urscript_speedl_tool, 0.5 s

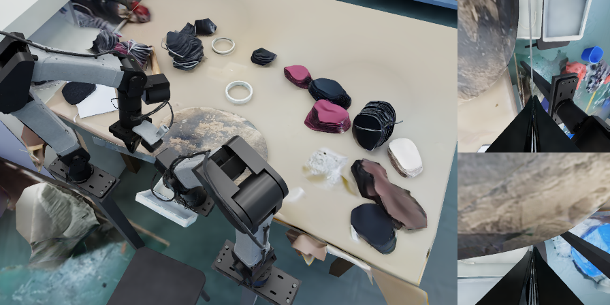R -80 880 379, 11 98 14, 86 -2 -51, 3. L -276 794 515, -15 94 -30, -46 -34 -82, 2. Camera 869, 0 85 53, 100 1 0

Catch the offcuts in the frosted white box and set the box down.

speedl(in_tool([0.000, 0.000, 0.000, 0.00, 0.00, 0.00]), a=5) # right
rq_move(255) # right
speedl(in_tool([0.019, -0.078, -0.028, 0.18, -0.14, 0.05]), a=5) # left
rq_move(255) # left
